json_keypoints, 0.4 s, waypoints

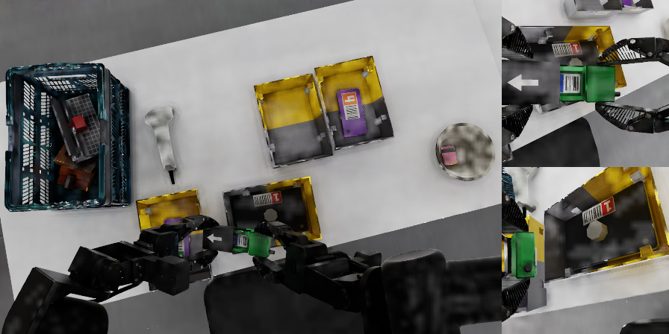R 307 29 136, 32 52 -79, -94 30 -18, 50. L 342 125 111, -5 -64 -76, -94 29 -18, 52. Camera 384 24 853, 11 -2 -99, -25 -97 -1
{"right": {"points": [268.4, -33.3, 231.1, 339.4, 18.3, 142.1, 273.9, 39.3, 129.5]}, "left": {"points": [348.7, 202.8, 202.2, 308.7, 135.8, 104.3, 376.1, 115.2, 117.1]}}

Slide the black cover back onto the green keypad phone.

{"right": {"points": [268.1, -32.8, 231.5, 319.1, 25.5, 138.9, 293.3, 33.8, 134.0]}, "left": {"points": [341.7, 185.9, 209.6, 321.8, 115.3, 113.5, 350.1, 106.4, 118.8]}}
